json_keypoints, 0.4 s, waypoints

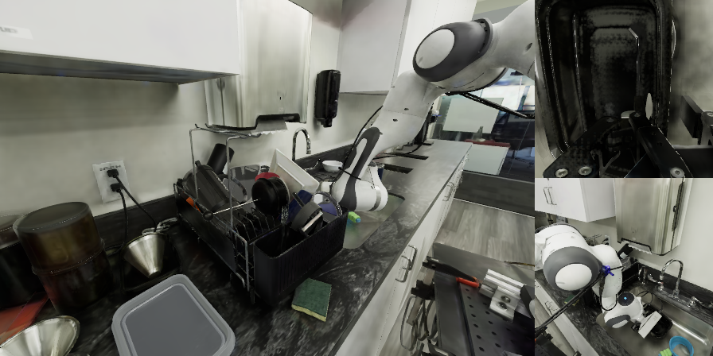R 551 -288 -95, 39 -13 -91, -85 32 -42, 38. Camera 305 480 402, 54 -77 -34, -82 -58 -1
{"arm": {"points": [503.9, -271.9, 13.7, 576.1, -297.0, -83.3, 526.3, -278.7, -107.5]}}

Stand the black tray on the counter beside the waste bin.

{"arm": {"points": [511.1, -272.7, 3.0, 582.9, -298.2, -94.1, 533.6, -280.2, -118.1]}}
